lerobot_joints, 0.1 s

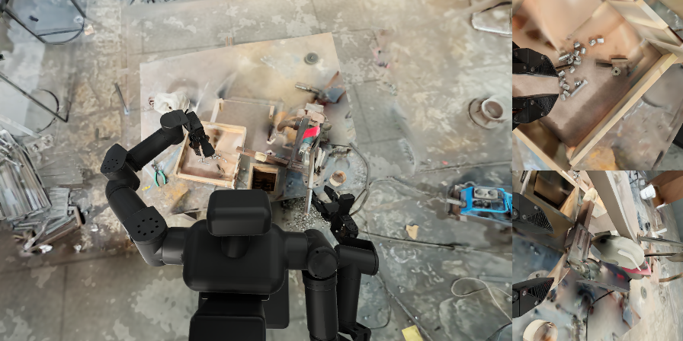R joints 62 -7 -49 -160 -43 45 26, 261 -310 235, 78 29 -55, 23 -96 -18, 64. L joints -65 46 -78 -84 -21 -17 -85, 446 235 105, -11 5 -99, -59 80 10, 26. Camera 1 -44 1254, 30 1 -95, 6 -100 1
{"right_j1.pos": 62.3, "right_j2.pos": -7.0, "right_j3.pos": -48.6, "right_j4.pos": -159.8, "right_j5.pos": -43.2, "right_j6.pos": 44.8, "right_j7.pos": 26.2, "right_grip.pos": 59, "left_j1.pos": -65.1, "left_j2.pos": 45.8, "left_j3.pos": -77.6, "left_j4.pos": -84.3, "left_j5.pos": -20.6, "left_j6.pos": -16.6, "left_j7.pos": -84.9, "left_grip.pos": 24}

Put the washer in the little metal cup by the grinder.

{"right_j1.pos": 61.4, "right_j2.pos": -6.1, "right_j3.pos": -49.5, "right_j4.pos": -159.0, "right_j5.pos": -51.5, "right_j6.pos": 49.7, "right_j7.pos": 25.7, "right_grip.pos": 31, "left_j1.pos": -65.7, "left_j2.pos": 45.0, "left_j3.pos": -79.2, "left_j4.pos": -83.6, "left_j5.pos": -22.8, "left_j6.pos": -25.8, "left_j7.pos": -82.7, "left_grip.pos": 24}
